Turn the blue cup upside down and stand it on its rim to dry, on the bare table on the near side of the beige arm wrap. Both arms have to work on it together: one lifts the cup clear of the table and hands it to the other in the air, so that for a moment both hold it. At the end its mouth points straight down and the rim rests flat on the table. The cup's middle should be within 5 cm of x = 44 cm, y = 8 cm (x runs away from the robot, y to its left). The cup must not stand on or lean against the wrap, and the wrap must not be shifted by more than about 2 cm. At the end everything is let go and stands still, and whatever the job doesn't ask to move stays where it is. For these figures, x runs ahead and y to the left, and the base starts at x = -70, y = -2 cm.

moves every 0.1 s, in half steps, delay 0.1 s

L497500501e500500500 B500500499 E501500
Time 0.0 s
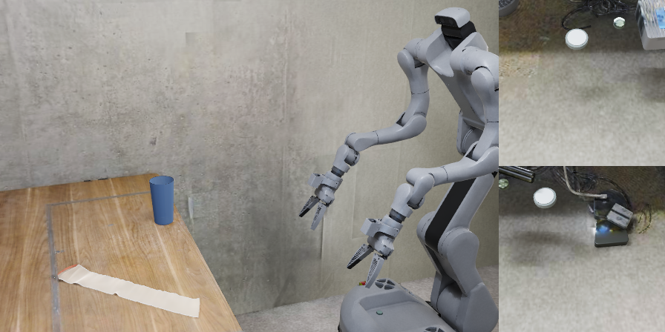C520 R559760789451586484468499595119e677656814 L596759676451586484467498594119e713656704 E500530

L489494503503498503500e498500499
L477484507506496508500e499500497
L464474507507494511500e497500497
L453466508508492513500e496500494
L442456508511490516500e494500494
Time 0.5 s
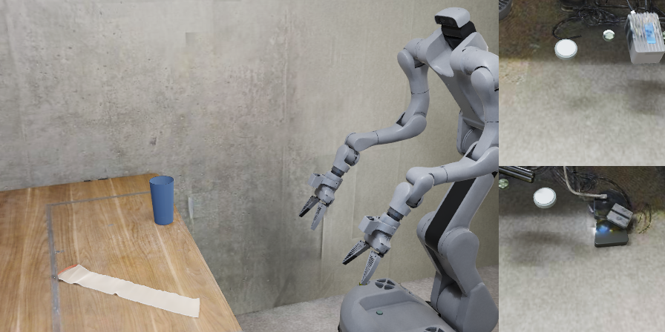C520 R559760789451586484468499595119e677656814 L591756679447584487465492593119e713656703 E500530

L436446508515488520500e494500494
L430438506516486522500e494500492
L429430506518484523500e492500491
L429422506520484523500e492500491
L427416503521482524500e491500489
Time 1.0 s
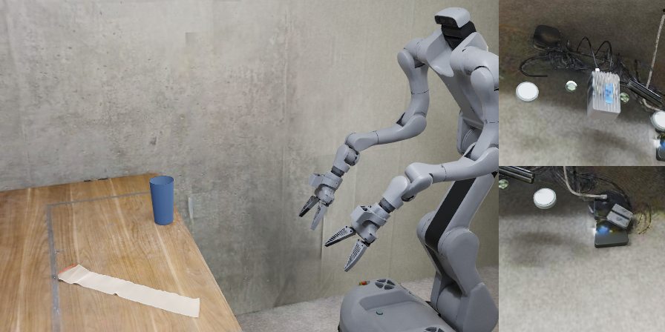C520 R559760789451585484468499595119e677656814 L575741684434574493458470585119e711656701 E500530

L430412502523480525500e491500489
L433406499526480523500e491500489
L439404499528482522500e489500490
L442402496529482520500e489500490
L448404497532482519500e489500488
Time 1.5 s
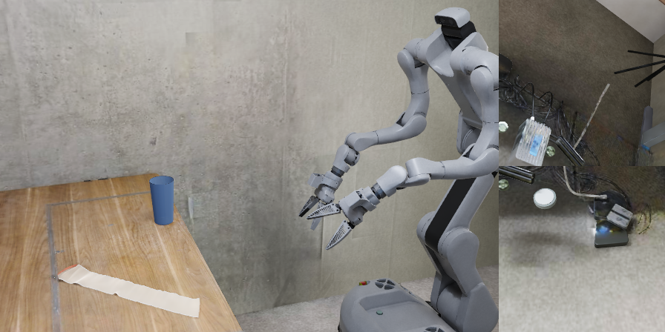C520 R559760789451585484468499595119e677656814 L558718687420561498454441566119e709656699 E500530

L454404497534482520500e489498488
L461408497535484516500e491498489
L466410499535486514500e489498488
L470412501534488513500e489498488
L476420503534490511500e491498491
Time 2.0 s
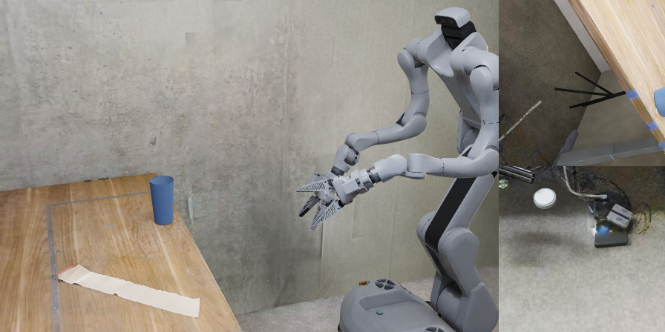C520 R559760789451585484468499595119e677656814 L547694689412548505457417536119e706656697 E500530

L481426506535492510500e489498490
L484430509534494507500e489498490
L488434511532496506500e489498490
L490440511528498505500e491498491
L494448513526500504500e490498492
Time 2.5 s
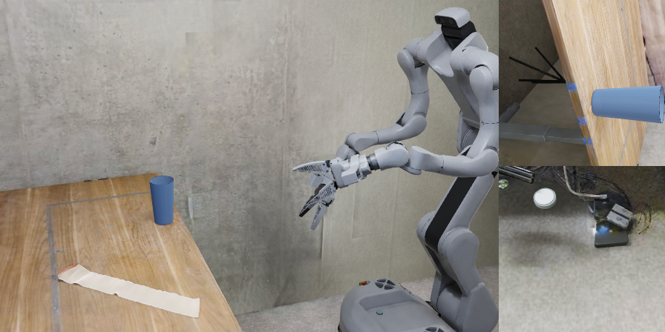C520 R559760789451585484468499595119e677656814 L543676693409538514462408506119e704655694 E500530

L496452511522502503500e492498493
L498460512518502502500e494498494
L497466509515500501500e496500494
L498476506510500501500e497500497
L498486506506502502500e499500497
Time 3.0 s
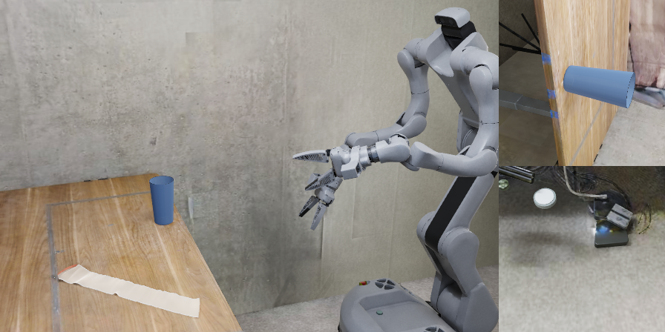C520 R559760789451585484468499595119e677656814 L543665697408533522464407489119e703655693 E500530

L499494502e499500497
hold
hold
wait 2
R496492501e501500503
R485468499497500508500e509500509
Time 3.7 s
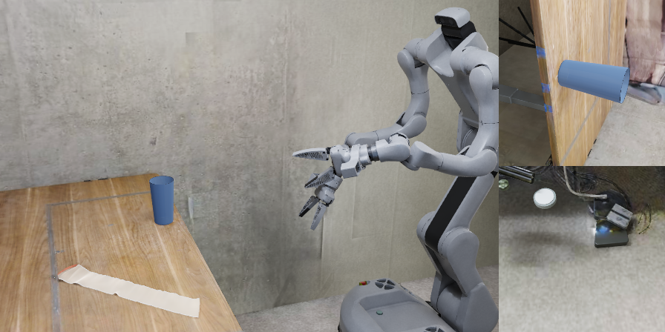C520 R559760789451586484468499595119e678656815 L543664697408532523465407488119e703655693 E500530

R472432497493498515500e521498520
R464398494491496520500e531496527
R463370490490494524500e535494535
R470348482489492528500e542490539
R480332477489490528500e545488542
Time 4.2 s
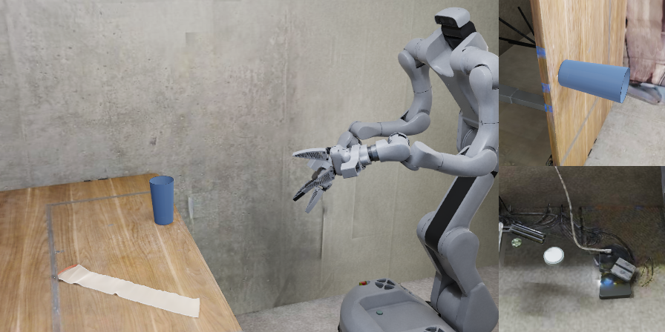C520 R551735787438575477465500594119e684655820 L543664697408532523465407488119e703655693 E500530

R492324468489488528500e543486542
R506328464489486528500e543484542
R519340462490486524500e540482539
R523360463491486520500e533484532
R523394470493488515500e523486525
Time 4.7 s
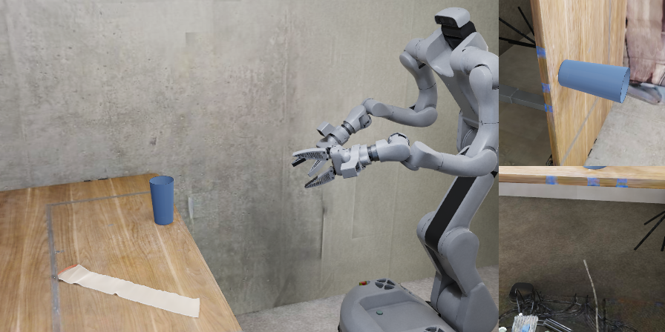C520 R551691777426555462455500589119e694652829 L543664697408532523465407488119e703655693 E500530

R519440481495494509500e516490516
R509478492e508496507
R500494500
hold
hold
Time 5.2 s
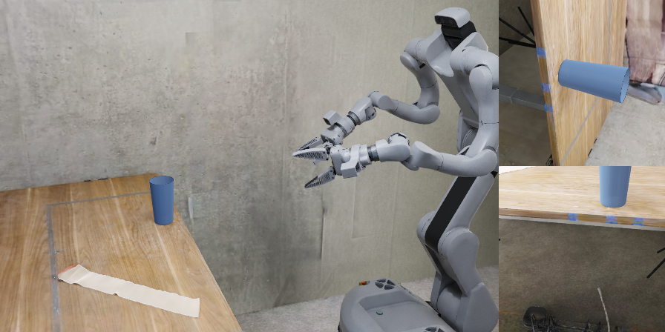C520 R554681774424550458451500587119e697650832 L543664697408532523465407488119e702655693 E500530

hold
B505500500
B510500499
B515500500
B519500500
B521500500
B522500500
B522500500
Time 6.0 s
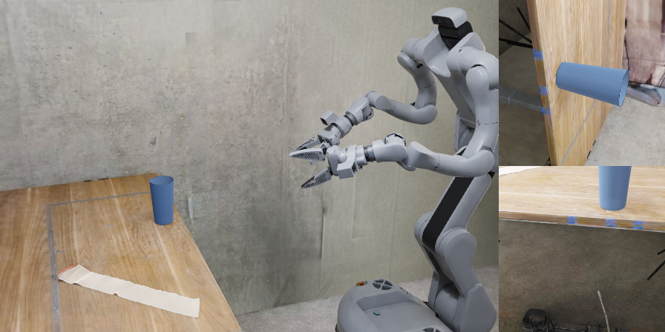C520 R550680773424550458451500587119e693650831 L539664696408532523465407488119e699655692 E500530

B522500500
B522500500
B521500500
B521500500
B521500500
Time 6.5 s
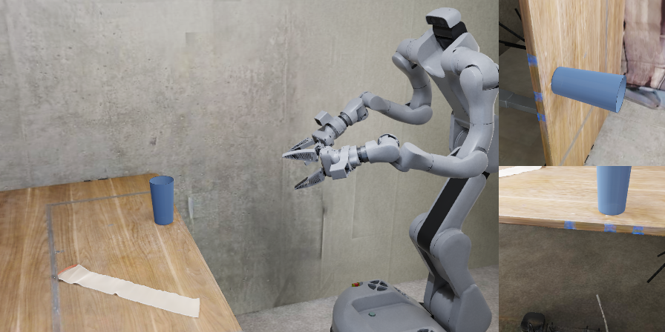C520 R544680771424550458451500587119e687650829 L533664694408532523465407488119e693655690 E500530

B521500500
B522500500
B522500500
B522500500
B522500500
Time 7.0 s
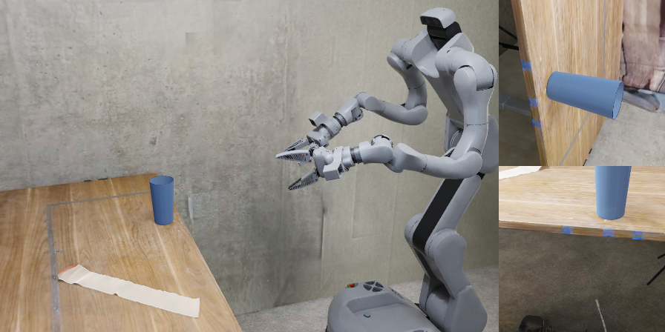C520 R538680769424550458451500587119e681650827 L527664692408532523465407488119e687655687 E500530

B522500500
B521500500
B521500500
B521500500
B521500500
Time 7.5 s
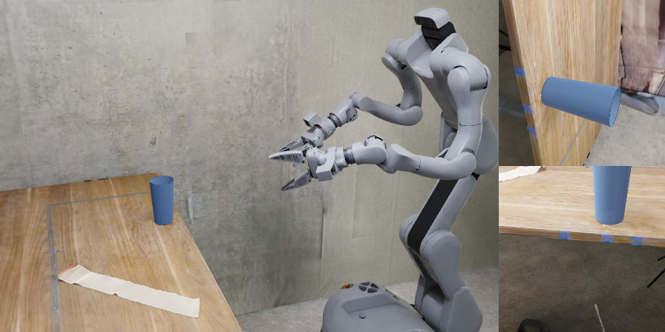C520 R532680767424550458451500587119e676650825 L521664690408532523465407488119e681655686 E500530

B522500500
B522500500
B522500500
B522500500
B522500500
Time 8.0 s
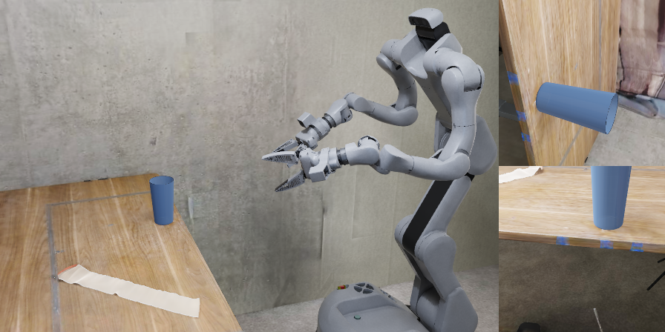C520 R527680765424550458451500587119e670650824 L516664688408532523465407488119e676655684 E500530

B521500500
B521500500
B521500500
B521500499
B522500500
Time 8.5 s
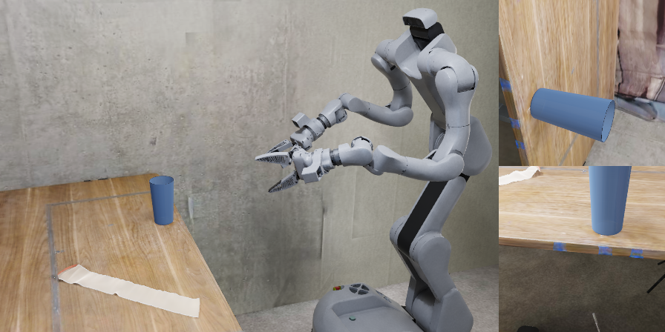C520 R521680763424550458451500587119e664650822 L510664686408532523465407488119e670655682 E500530

B522500500
B522500500
B522500500
B521500500
B521500500
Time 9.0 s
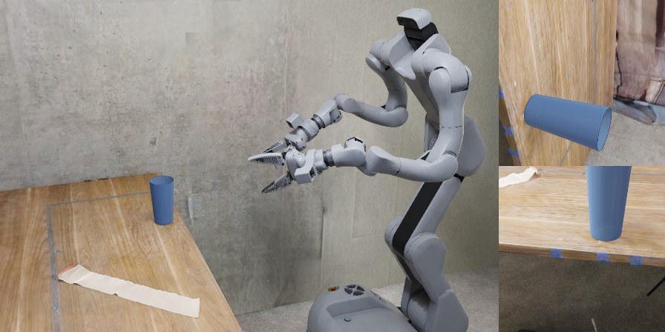C520 R515680761424550458451500587119e658650820 L504664684408532523465407488119e664655680 E500530

B521500500
B521500500
B522500500
B522500500
B522500500
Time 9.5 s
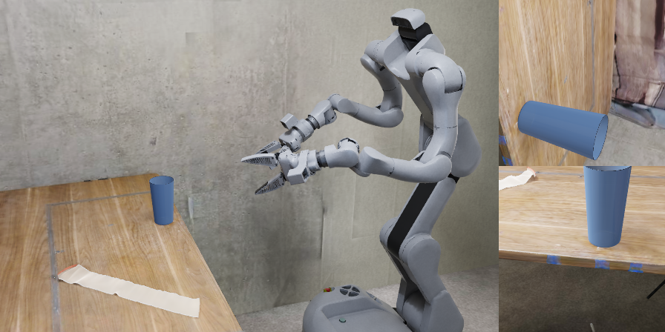C520 R509680759424550458451500587119e653650818 L498664682408532523465407488119e658655678 E500530

B522500500
B522500500
B521500500
B521500500
B521500500
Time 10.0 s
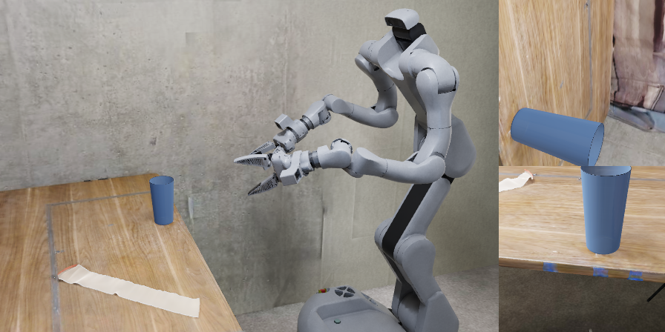C520 R503680757424550458451500587119e647650816 L492664680408532523465407488119e652655676 E500530

B521500500
B522500500
B522500500
B522500500
B522500500
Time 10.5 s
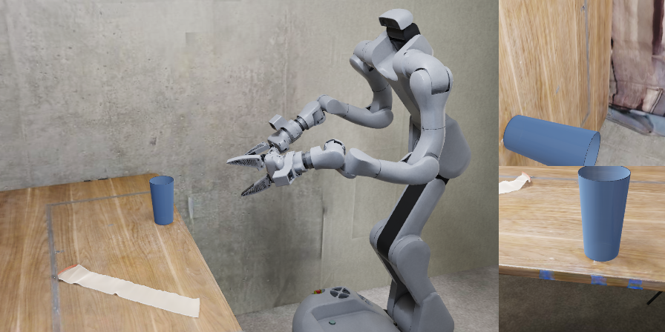C520 R497680755424550458451500587119e641650814 L486664678408532523465407488119e646655674 E500530

B522500500
B521500500
B521500500
B521500500
B521500500
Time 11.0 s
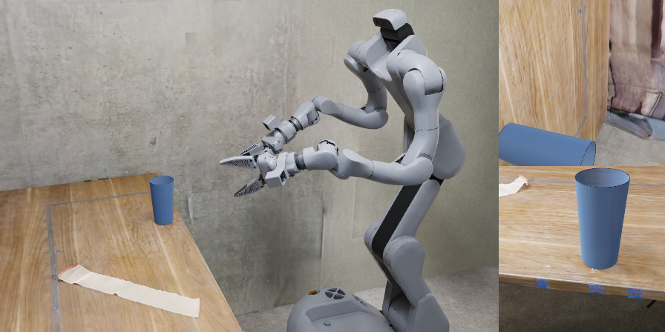C520 R492680753424550458451500587119e635650812 L481664677408532523465407488119e641655672 E500530

B522500500
B522500500
B522500500
B522500500
B522500500
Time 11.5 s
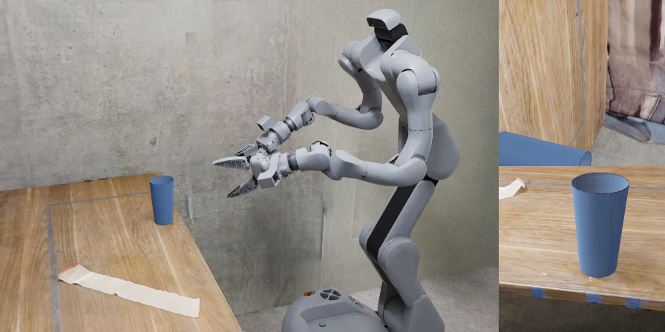C520 R486680752424550458451500587119e630650810 L475664675408532523465407488119e635655670 E500530

B521500500
B521500500
B521500500
B521500500
B522500500
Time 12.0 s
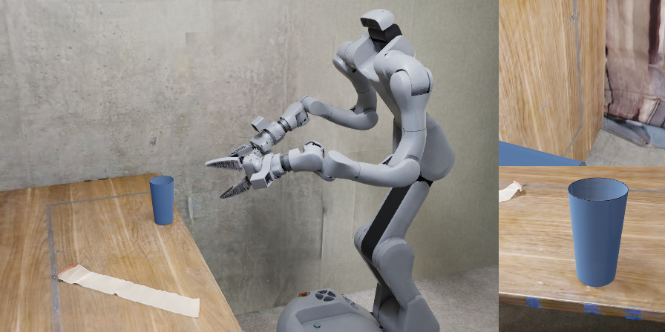C520 R480680750424550458451500587119e624650808 L469664673408532523465407488119e629655668 E500530

B522500500
B522500500
B522500500
B522500500
B521500500
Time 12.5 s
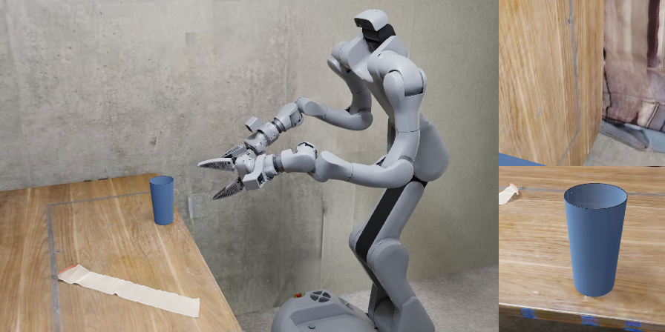C520 R475680748424550458451500587119e618650806 L464664671408532523465407488119e624655666 E500530

B521500500
B521500500
B516500500
B512500500
B507500500
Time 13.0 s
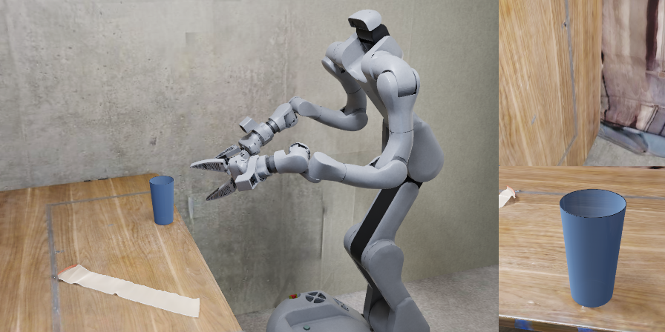C520 R469680746424550458451500587119e612650804 L458664669408532523465407488119e618655665 E500530

hold
hold
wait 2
R491506497e489504496
R465516486e463516484
R432528471e430528468
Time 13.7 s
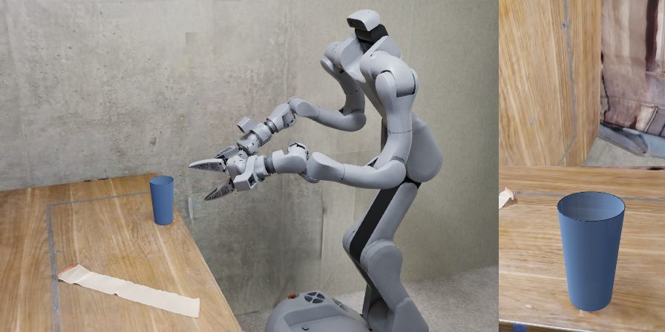C520 R466681745424550458452500587119e609651803 L457664669408532523465407488119e617655664 E500530

R403530455498502499500e402534453
R387524446e384530444
R380512441e378522442
R389502442e383510446
R411494451502500501500e405502456
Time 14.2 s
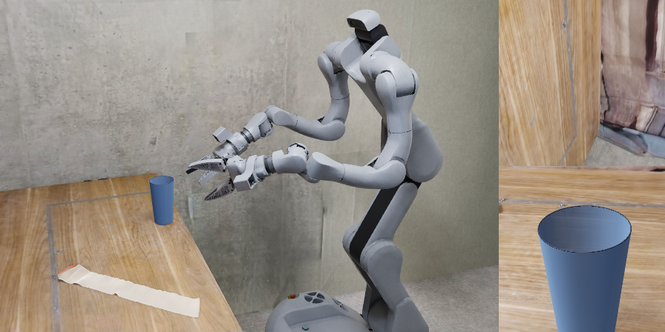C520 R442687733424549458452501588119e587657792 L457664669408532523465407488119e617655664 E500530

R443494468e438498471
R475498485e473498487
R495504496
R503508499
R505510497
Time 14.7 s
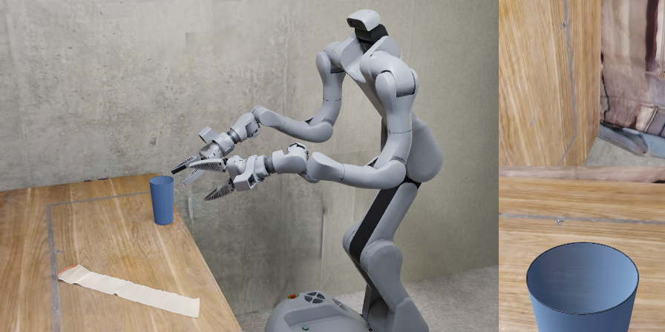C520 R431685728423549458452500588119e575657787 L457664669408532523465407488119e617655664 E500530

R505510497
R505510497
R502508501
R502506501
hold
hold
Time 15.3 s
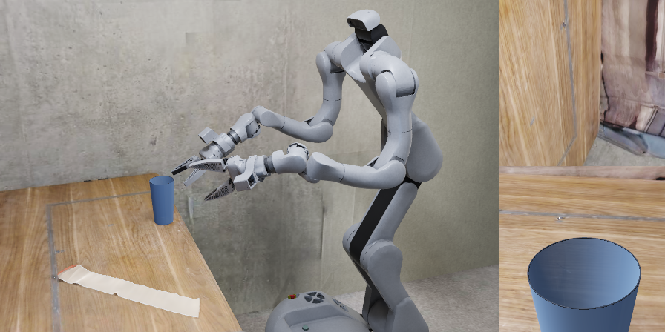C520 R432686728424549458452500588119e573657786 L457664669408532523465407488119e617655664 E500530

hold
R491510495e493500496
R466526480e473496485
R436536464e450492473
R423538460e439488467
R429532461e443486468
R450516473e459490478
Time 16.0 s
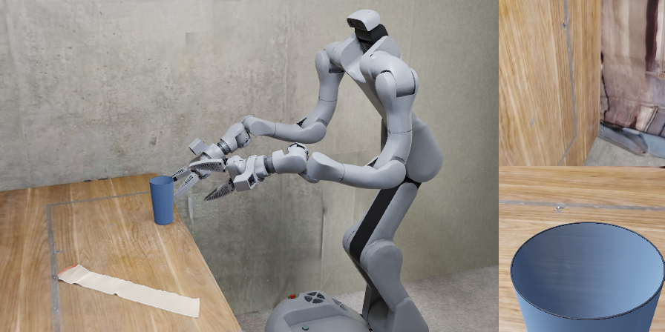C520 R421696722424551459452500588119e567656782 L457664669408532523465407488119e617655664 E500530

R475498487e480494489
R489492496
R494492498
R494492498
R494492498
R494492498
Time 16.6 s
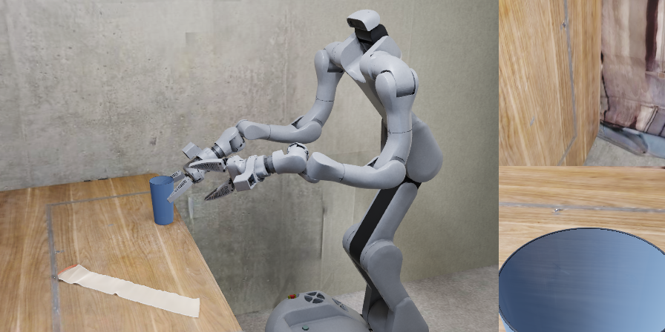C520 R417698719424550459452500588119e562654780 L457664669408532523465407488119e617655664 E500530

R496496499
hold
hold
hold
R500500500500500500495
R500500500500500500495
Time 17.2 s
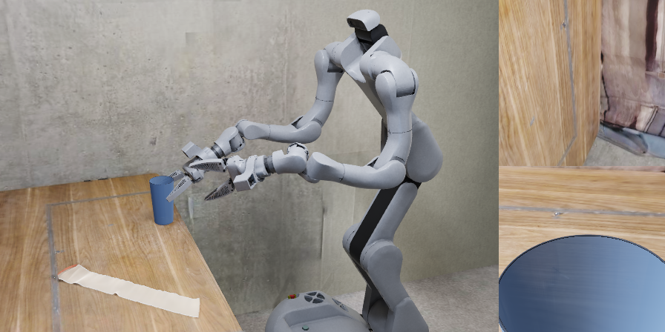C520 R417697719424550458452500588118e562654780 L457664669408532523465407488119e617655664 E500530

R500500500500500500490
R500500500500500500490
R500500500500500500490
R500500500500500500490
R500500500500500500490
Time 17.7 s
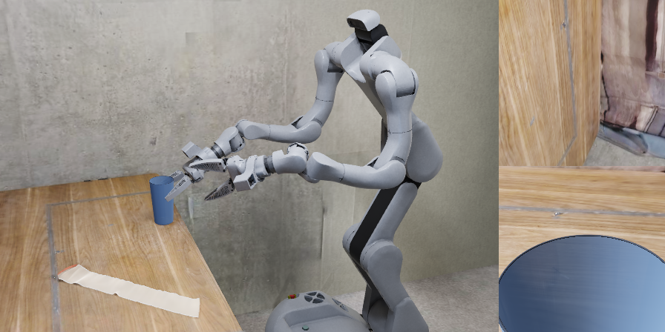C520 R417697719424550459452500588099e562654780 L457664669408532523465407488119e617655664 E500530

R500500500500500500490
R500500500500500500490
R500500500500500500495
R500500500500500500495
R500492500500500500495
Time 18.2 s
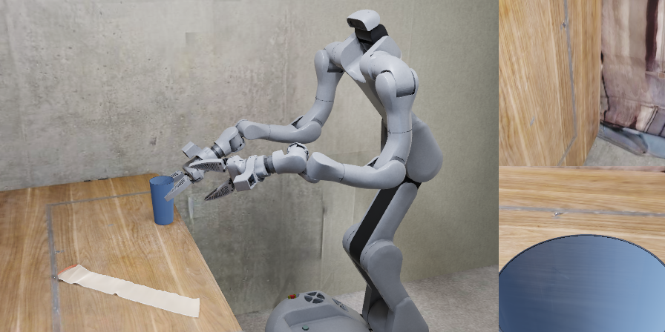C520 R417697719424550459452500588093e562654780 L457664669408532523465407488119e617655664 E500530

R500486500500500500505
R500480500
R499476502
R499472504
R499474504
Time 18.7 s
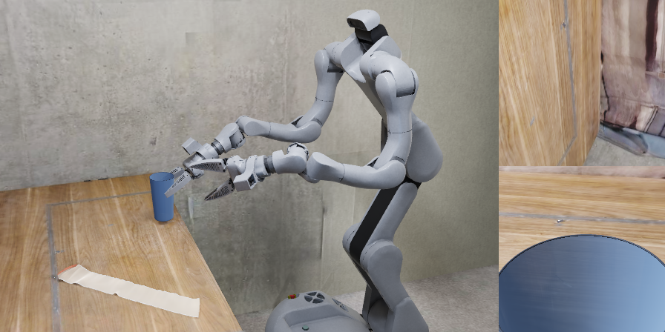C520 R417692719424550458452500588093e562654780 L457664669408532523465407488119e617655664 E500530

R497484503
R497494503
hold
hold
hold
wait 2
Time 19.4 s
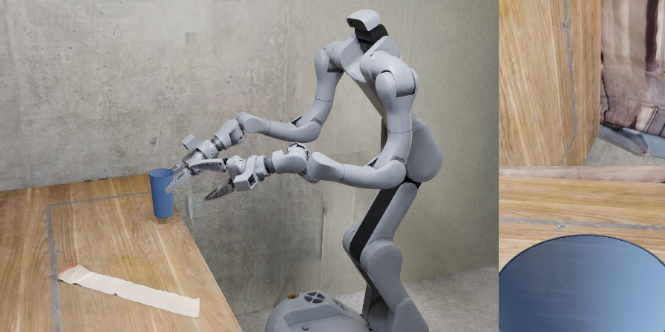C520 R417690719424550458452500588093e561654780 L457664669408532523465407488119e617655664 E500530

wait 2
R501500498e497500501
R501498490496500499500e498500499
R505496478491500497500e499500497
R506492468485500495500e499500497
R506490464478502495500e499500497
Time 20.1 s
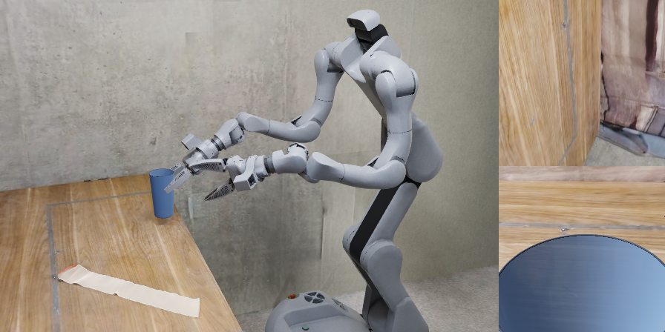C520 R418689716425549456452505588093e561654780 L457664669408532523465407488119e617655664 E500530

R504484461475504494500e499500496
R508484458472504491500e499500496
R508482458468506489500e499500496
R505476460465508486500e500500494
R504476461463508484500e498498493
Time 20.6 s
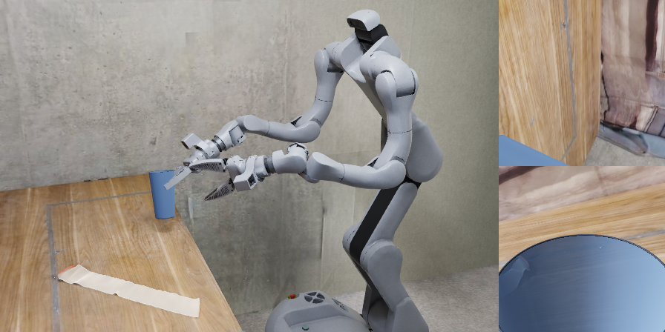C520 R420684705427542447457532584093e561654779 L457664669408532523465407488119e617655664 E500530

R503474465461510483500e498498493
R501474471458512480500e500500494
R502478475460512476500e498498493
R503482480460512474500e498498493
R499482483459514472500e498498493
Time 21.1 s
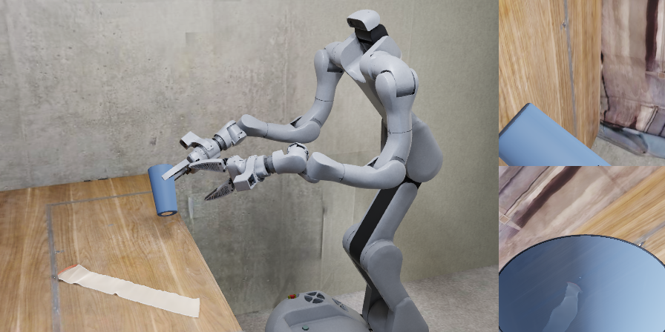C520 R422677696429535439473568569093e560654777 L457664669408532523465407488119e617655664 E500530

R500488487461514470500e498498493
R501492490464512469500e498498493
R503496492465512467500e497498495
R503500492465510467500e497498495
R505504491468508468500e498498493
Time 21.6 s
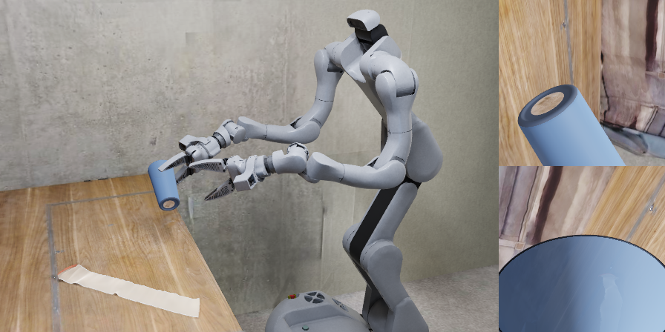C520 R423673692433532433505592539093e560653776 L457664669408532523465407488119e617655664 E500530

R507506492472508470500e500498494
R509506492473506472500e501500496
R508508494477504473500e499500496
R508510494480504477500e499500496
R506506494485504482500e501500496
